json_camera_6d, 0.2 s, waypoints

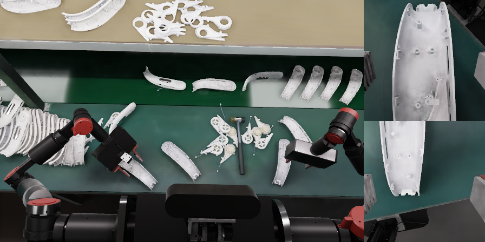R 429 155 1105, -1 38 92, 96 26 -10, 66. L -188 175 1149, 50 66 57, -61 73 -31, 69. Camera 1202, 1 -38 -92
{"right": {"position": [0.429, 0.155, 1.105], "rotation": [0.283, -0.885, 0.369, 0.959, 0.264, -0.101], "gripper": 0.066}, "left": {"position": [-0.188, 0.175, 1.149], "rotation": [0.620, 0.191, -0.761, -0.608, 0.729, -0.313], "gripper": 0.069}}

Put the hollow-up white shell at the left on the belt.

{"right": {"position": [0.429, 0.155, 1.105], "rotation": [0.283, -0.885, 0.369, 0.959, 0.264, -0.101], "gripper": 0.065}, "left": {"position": [-0.188, 0.180, 1.161], "rotation": [0.620, 0.188, -0.762, -0.606, 0.731, -0.313], "gripper": 0.070}}
